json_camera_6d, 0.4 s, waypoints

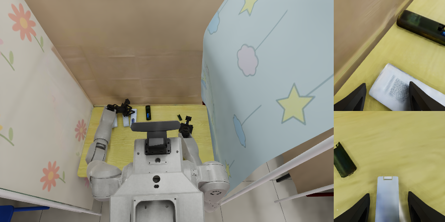R 160 118 1531, 17 -25 95, 96 25 -11, 47. L -297 -7 1614, 70 2 71, 52 67 -53, 52. Camera 1372, -3 -54 -84
{"right": {"position": [0.160, 0.118, 1.531], "rotation": [0.208, -0.938, -0.279, 0.963, 0.246, -0.108], "gripper": 0.047}, "left": {"position": [-0.297, -0.007, 1.614], "rotation": [0.485, -0.745, -0.458, 0.520, 0.666, -0.534], "gripper": 0.052}}

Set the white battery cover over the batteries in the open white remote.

{"right": {"position": [0.160, 0.121, 1.533], "rotation": [0.213, -0.939, -0.270, 0.963, 0.249, -0.105], "gripper": 0.042}, "left": {"position": [-0.297, -0.005, 1.616], "rotation": [0.485, -0.750, -0.450, 0.521, 0.661, -0.540], "gripper": 0.047}}
